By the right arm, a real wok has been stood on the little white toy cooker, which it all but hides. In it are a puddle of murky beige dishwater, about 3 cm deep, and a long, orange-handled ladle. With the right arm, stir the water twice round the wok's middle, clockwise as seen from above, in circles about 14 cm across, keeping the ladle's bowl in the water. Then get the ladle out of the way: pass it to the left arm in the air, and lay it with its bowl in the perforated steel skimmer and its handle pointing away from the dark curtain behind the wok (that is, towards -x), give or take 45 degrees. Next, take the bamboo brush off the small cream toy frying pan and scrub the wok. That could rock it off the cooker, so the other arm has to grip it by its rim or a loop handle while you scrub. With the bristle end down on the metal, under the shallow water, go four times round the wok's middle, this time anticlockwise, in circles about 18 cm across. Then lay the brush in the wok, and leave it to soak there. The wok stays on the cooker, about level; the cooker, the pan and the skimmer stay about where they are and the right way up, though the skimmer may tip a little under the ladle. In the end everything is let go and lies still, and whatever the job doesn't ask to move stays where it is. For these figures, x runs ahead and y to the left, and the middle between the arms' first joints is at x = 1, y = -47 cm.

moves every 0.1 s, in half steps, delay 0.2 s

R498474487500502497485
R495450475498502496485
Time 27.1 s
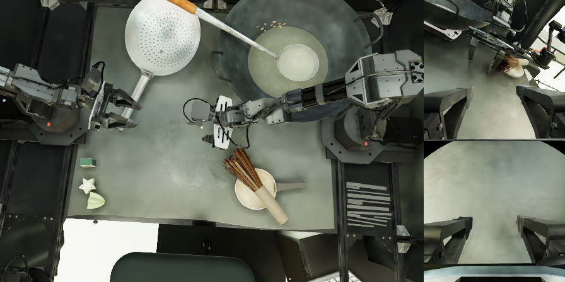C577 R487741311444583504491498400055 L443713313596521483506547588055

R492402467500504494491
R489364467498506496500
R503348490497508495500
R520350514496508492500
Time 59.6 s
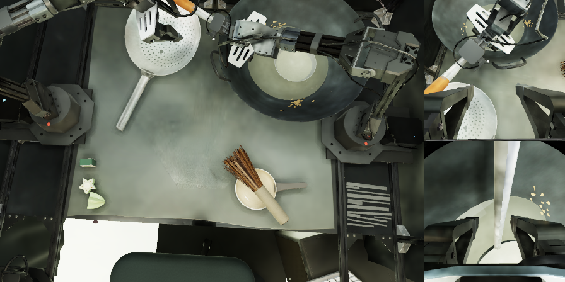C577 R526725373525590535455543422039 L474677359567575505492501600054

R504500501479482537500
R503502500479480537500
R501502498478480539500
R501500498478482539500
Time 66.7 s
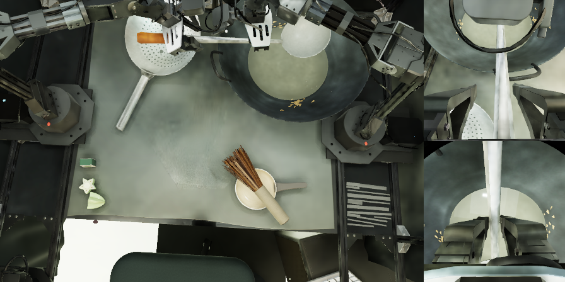C577 R524701362504600497507497400012 L486694361567574505490502600046

L503504497
hold
hold
hold
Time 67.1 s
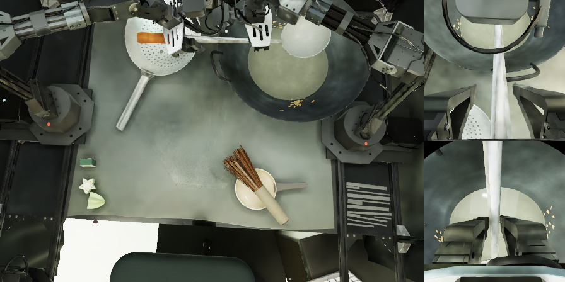C577 R524701362504600497507497400012 L486694360567574505491501600046

hold
L500498500500500500460
L500500500500500500460
L498498499500502500468
L499498504501500498487
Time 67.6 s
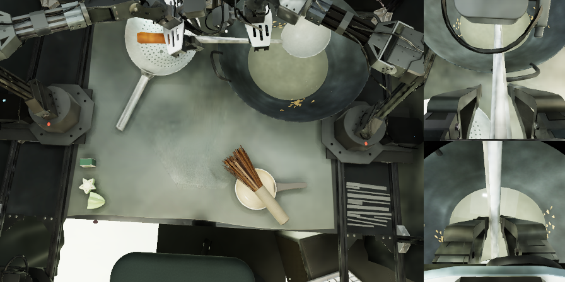C577 R524701362504600497507497400012 L487694360567574505491501600032

L499498504501500498490
L499498504500500500490
L496500505500500500490
L498498506
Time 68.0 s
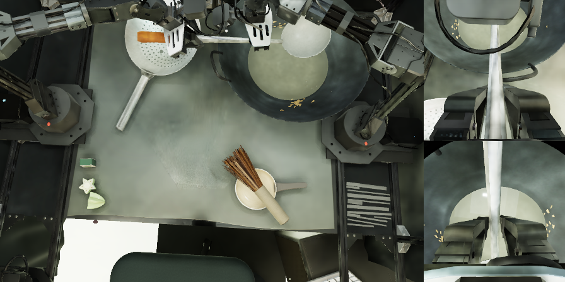C577 R524701362504600497507497400012 L487694360567574504492501600011

L496500505
L499498504
L499498504
L497500503
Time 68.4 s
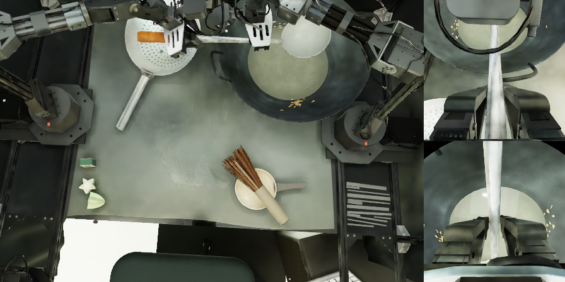C577 R524701362504600497507497400012 L487694360567574504493501600011

L499498504
hold
hold
hold
hold
L499498504
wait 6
L499498502502498488490
L502496501502498479490
R500502500500500500533 L502498501502498470490
R500500500500500503533 L500498500502500467490
R501500498499502502526 L500494500501498477490
R502500501500502500506 L506478490499498483490
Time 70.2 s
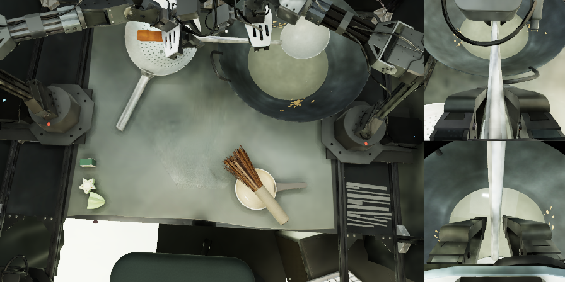C577 R524701362504600497508497400028 L486696361574567505493501600010

R504474501503508505510 L508470481499500489490
R501446498507514514510 L511470481501502490490
R501428483510520522506 L496458471501496493490
R500424466514522527500 L484446457500492494490
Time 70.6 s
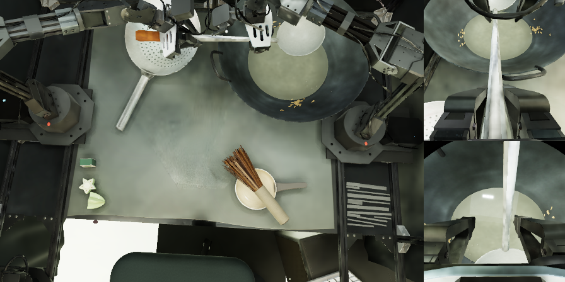C577 R524699361502600498506498400050 L486698363577563506491501600010

R499442465512518523500 L480450459501494496490
R502464452509514521500 L470452451503492497490
R506484447510516519500 L459456447502486501490
R506486440510518522500 L451446443502482501490
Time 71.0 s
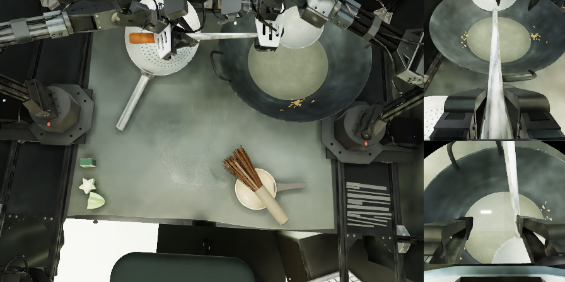C577 R524687357489599505496504400053 L483692360578562510485503599010

R504492459507512514500 L467460456506492500490
R506504453505512512500 L465464457506490500490
R508512441508516515500 L457466455503484503490
R508514423510516519500 L446462446503480503490
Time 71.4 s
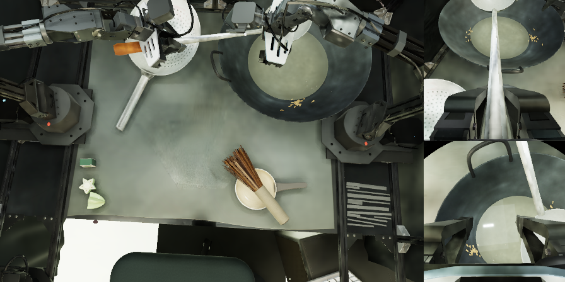C577 R525682346476596512485508402053 L475684352575564518472505596010

R504514446508508512500 L465470457506490502490
R505518451507508511500 L467474462506490502490
R508528447507514511500 L463476460503484503490
R507528427511514515500 L452470457503480503490
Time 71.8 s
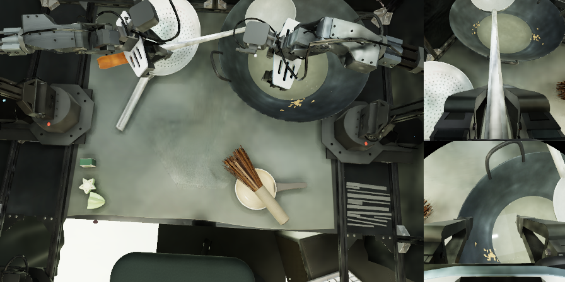C577 R526682334467593518476510403053 L466680345571566526460506591010

R503524444508508509500 L467472464506488500490
R504528446509508508500 L470472467507488501490
R507532446509514511500 L466472469506482500490
R507536427512512513500 L459470462504478501490
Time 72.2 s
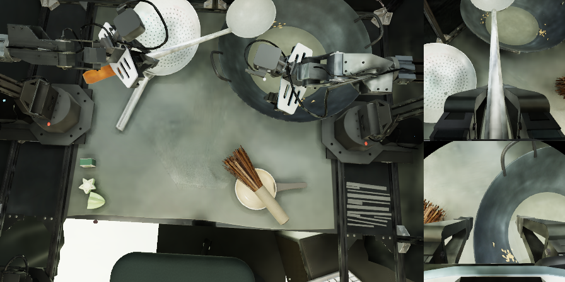C577 R528685323460589524467511406053 L458678339565569533449507586010

R503530447511506509500 L473474470507486501490
R504530449511508509500 L475478474507486501490
R504536446512514510500 L472480474506480500490
R507538430514512512500 L468482470504476501490
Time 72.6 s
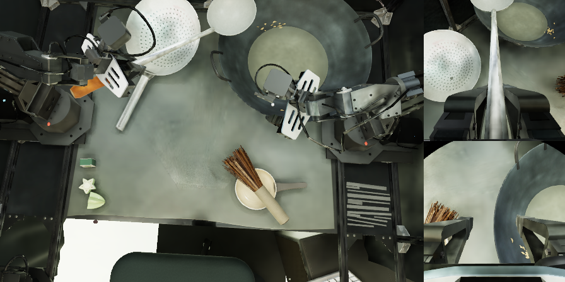C577 R530688311455584530460510409053 L450676333558571540438507578010

R503534447513506506500 L481484476507486501490
R503536453515508507500 L485494477507484504490
R501540449514512512500 L488498477507480504490
R506546431515512513500 L485502471507476504490
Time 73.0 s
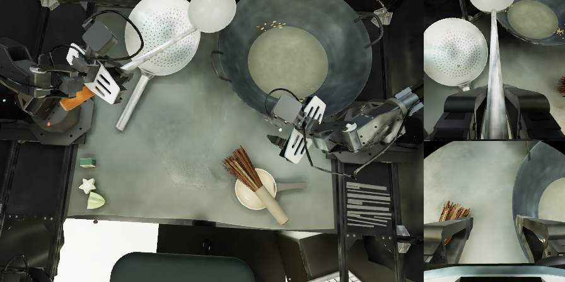C577 R531691301451580534454510412053 L444674329552572545429508570010

R503536450515508510500 L494498479509484502490
R505538454516508509500 L497502482509484502490
R503542450515512513500 L500510482507480501490
R506548437517514514500 L498518477507476504490
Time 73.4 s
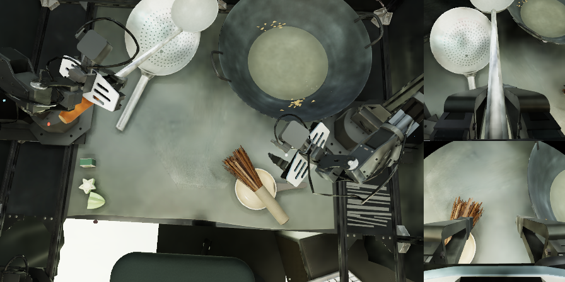C577 R533697289447574542445508417053 L440675325543575551420506559010

R503536453515508510500 L501512480507484504490
R502536454515510513500 L504518480507484504490
R500536445513512516500 L507526482506480502490
R502542433513514519500 L507534480505476504490
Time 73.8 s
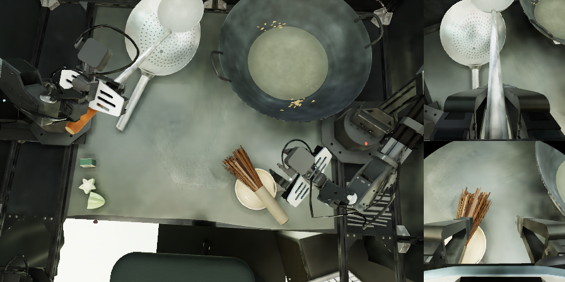C577 R535704280446568550439509421053 L439679322534576555412505547010

R501532449512508513500 L507524485507484504490
R499534452511508515500 L512528489507484504490
R501540446511512518500 L516538490506480505490
R504548440513514519500 L518546491506476505490
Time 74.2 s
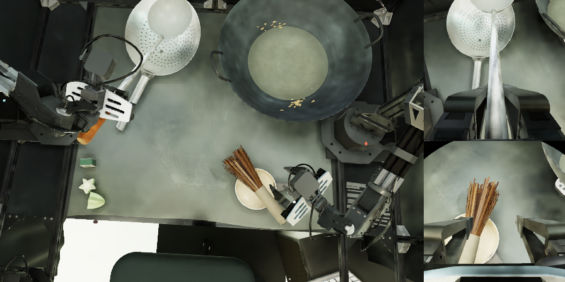C577 R536710270445561557432507427053 L439684319526578558407504536010

R503536453512510513500 L517536496507480504490
R500532463511506512500 L517532499507484504490
R497528469508508512500 L518532500506488502490
R498528472508508512500 L517532501506488502490
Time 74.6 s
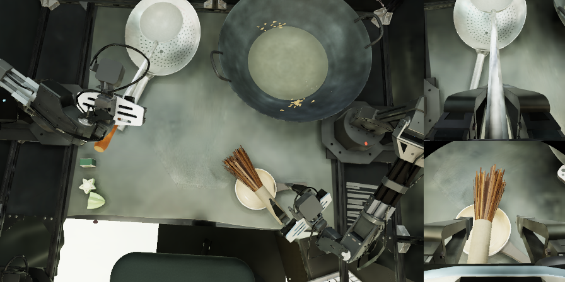C577 R537717262444554563427505431053 L440690318517579559403502524010

R498522475508506509500 L516526500506490502490
R498518480506504508500 L512522502507492504490
R499516483506504508500 L510518503509494502490
R499514486506504508500 L510514503509494502490
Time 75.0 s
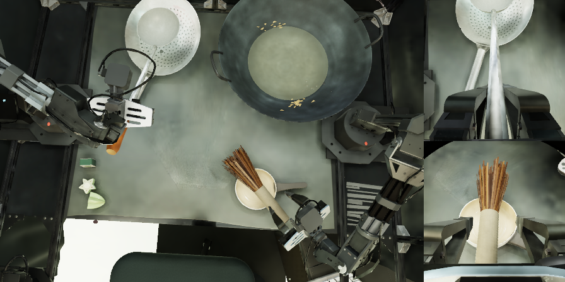C577 R538722256445549567424503435053 L442696317511580559401502516010

R498514490505504507500 L510514503509494502490
R498510490505502507500 L509514502509496502490
R498510487505502507500 L509512502509496502490
R498508493503502505500 L507508504509498502490
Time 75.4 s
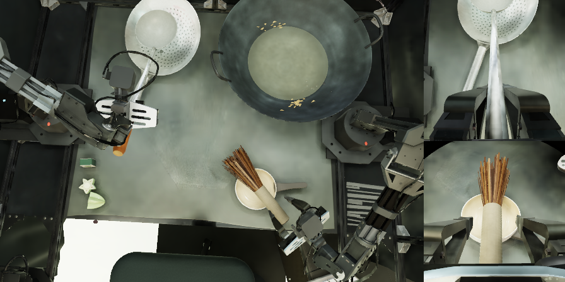C577 R538724254445547569423502437053 L444699317508580559401501512010

R497506497 L506504502509500502490
R497502500 L505500504507500501490
L503498503507500501490
R496500502 L503498503509500502490
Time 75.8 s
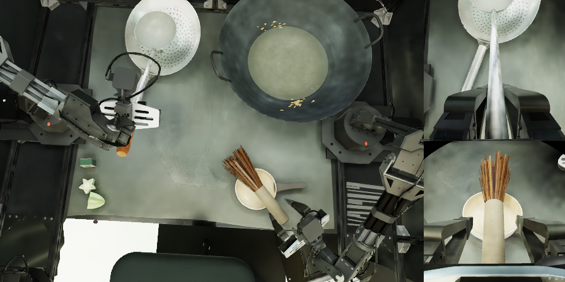C577 R538725252445546570422501437053 L444701317506580559401500510010

L503498503510500501490
L503498503508502499490
hold
hold
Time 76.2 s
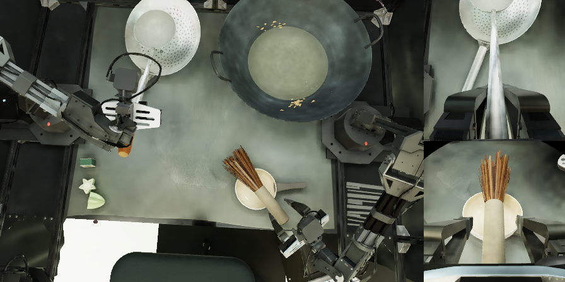C577 R538725252444545570422501437053 L444701318505579561400500509010

hold
hold
hold
hold
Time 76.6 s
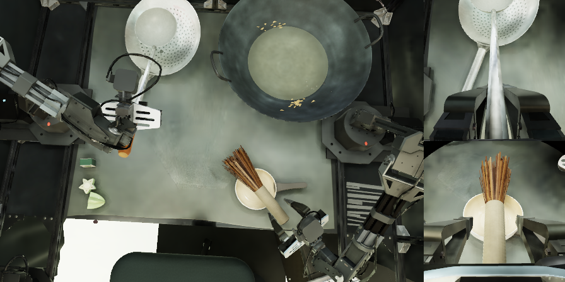C577 R538725252444544570422501437053 L445700318506578562401500510010

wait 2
L500522500
L500540503502500501490
L502566501503502503490
L500580503507502504490
L500562503506502502490
R497518503 L499562502506502502490
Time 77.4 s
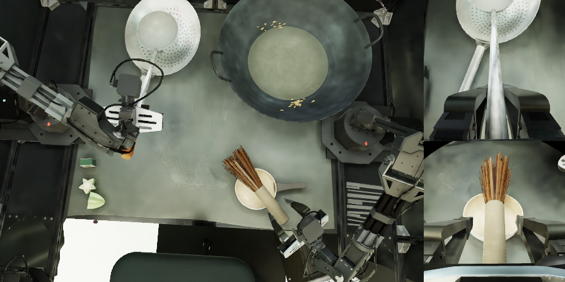C577 R538725252444544570422501437053 L445706318506578563401500510010

R495536509 L497572503509502502490
R498536509 L499560502509502502490
R497542516 L496564502512502502490
R494548519 L497572503516502500490
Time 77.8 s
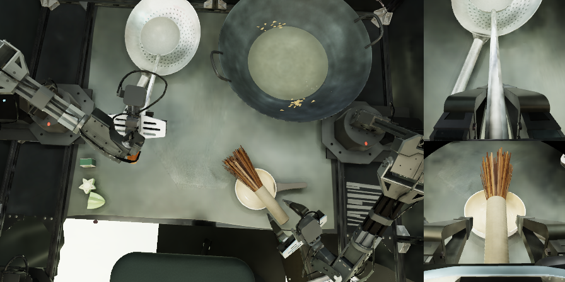C577 R538728252444545570422500437053 L445717318506575566401499511010

R496542517 L495560503513500503490
R496536517 L495552503513502503490
R497536519 L495550506516500500490
R497532516 L492548506517500501490
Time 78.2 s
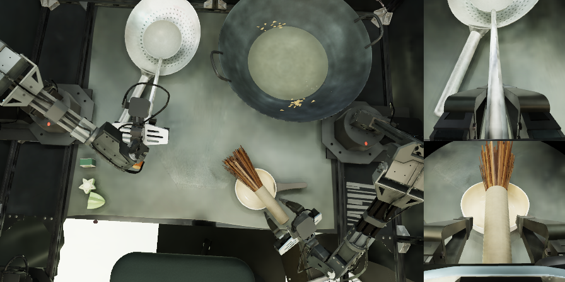C577 R537735253443545569422499437053 L446729318507569572401498512010

R499526517 L492538504514500502490
R501516514 L490522505509500502540
R501508511 L490512505503498503540
R501504511 L489506504500498503536
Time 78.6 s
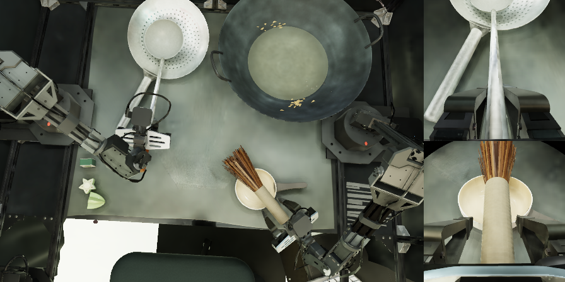C577 R536739254443545569422499437053 L446736318508563577401498512010

R501504511 L486508504499496504516
R501504511 L487508502497496503500
R504504511 L485508503497496503500
R502504510 L489506501
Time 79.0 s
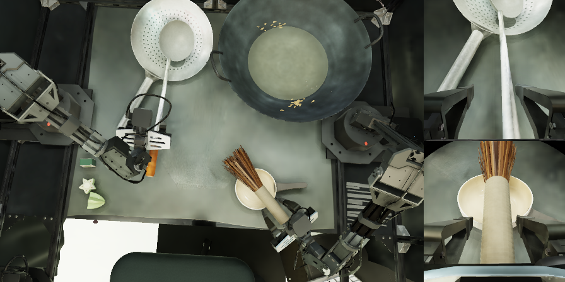C577 R536740254443545569422500437053 L447736319509561579401498513053

R500502506 L494504500
R500500503500500500460 L497486500
R500500503500500500460 L500468500
R500472500500500500460 L500438500
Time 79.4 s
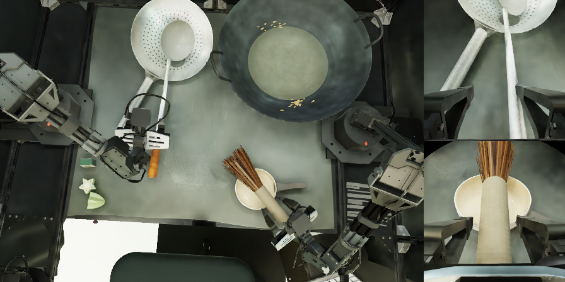C577 R536740255444544570422501437047 L445737319507562578401497512053

R500446500500500500467 L503416497
R501406498499500502467 L505402497
R500380497497500503467 L505400497
R498410496 L504432495
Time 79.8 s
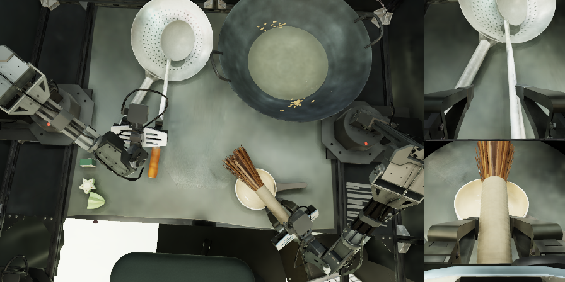C577 R536736256444544570422502437033 L444728319507561579401496512053

R498448493 L507464495
R498478490 L507484495
R496484492 L507488495
R496484492 L507488495
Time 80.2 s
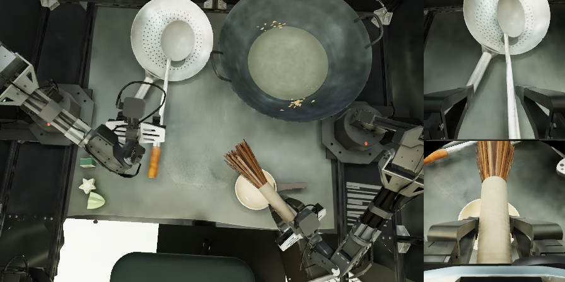C577 R537725257444543571422502438033 L444718319506561579401496511053

R496484489 L507490495
R496488492 L505492497
R500492494 L503496497
R500496497 L501496498
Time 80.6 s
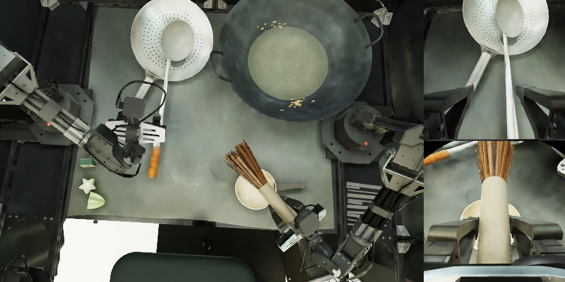C577 R536724256444544570422501437033 L445718319507562578401497511053

R500496497
hold
hold
hold
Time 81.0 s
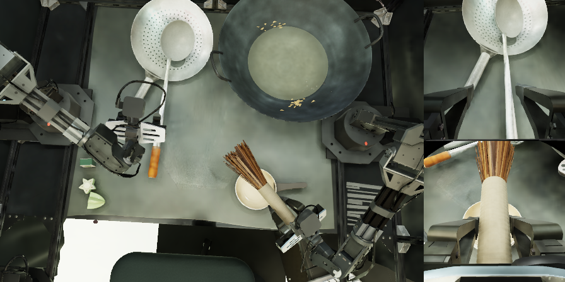C577 R536723256444544570422500437033 L445717319507562578401497511053

hold
L503526497500502500492
L502554494501502498492
L501580493504504498495
L497592497506504500500
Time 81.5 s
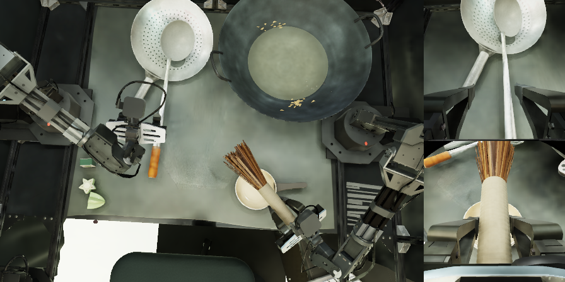C577 R536723256444544570422500437033 L446719318509562578401499512049

L496582499504504501500
L495580503
L493576505
L493570505505502504500
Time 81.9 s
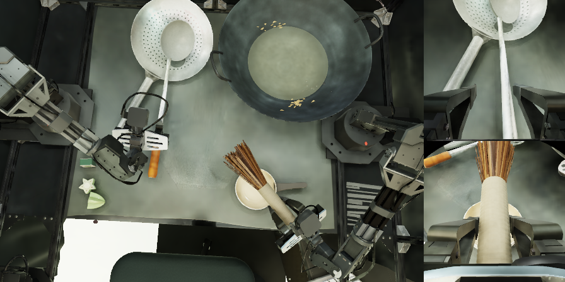C577 R536723256444544570422500437033 L447731316512561578401501514046

L492560506
L491550508
L489542509503500503500
L490536512
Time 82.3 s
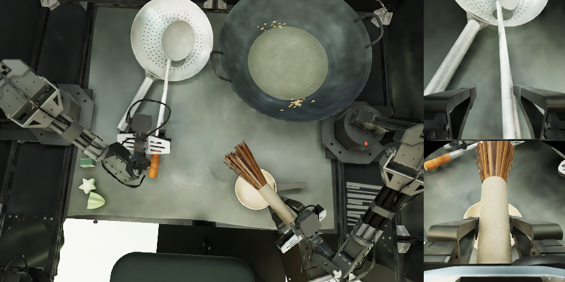C577 R536723256444544570422500437033 L447741316513561578401501515046

L484534513
L485530511
L488522511
L487520512
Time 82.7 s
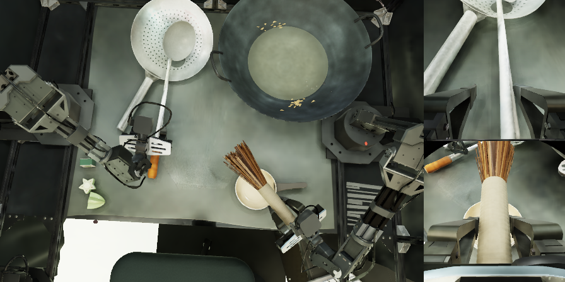C577 R536723256444544570422500437033 L448745316514561578401502516046

L487522515
L487524515
L488518514
L487514512
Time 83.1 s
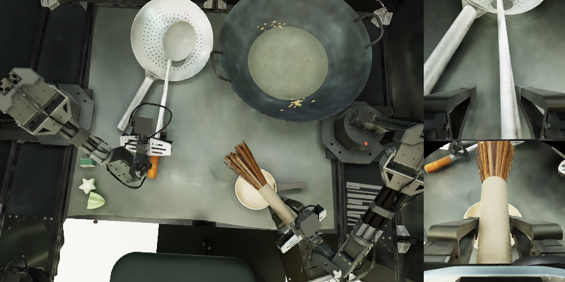C577 R536723256444544570422500437033 L448748316514561578401502516046

L487510512
L487510512
L487510512
L487510512
L489508509
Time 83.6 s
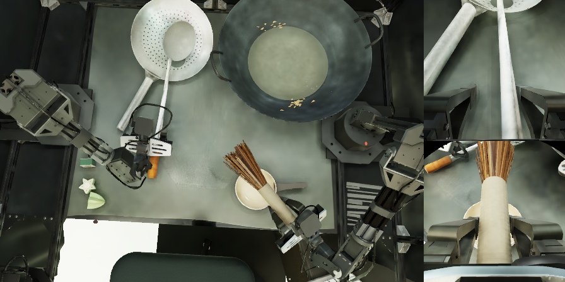C577 R536723255444544570422500437033 L448749316514561578401502517046

L494504508
L496504505
L499500504
hold
